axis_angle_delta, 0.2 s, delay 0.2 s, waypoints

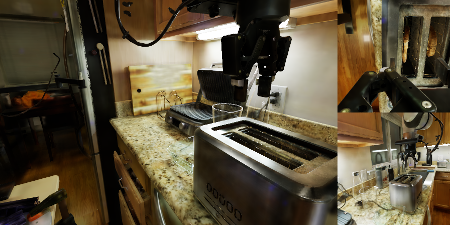R 519 -150 288, 1 0 -100, 100 1 1, 60. Camera 249 -345 351, 44 84 -30, 88 -47 -2

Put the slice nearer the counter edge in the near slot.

position: 0.1 0.4 -0.2; rotation: 0.80 0.00 -0.60 0.5; gripper: 6.0
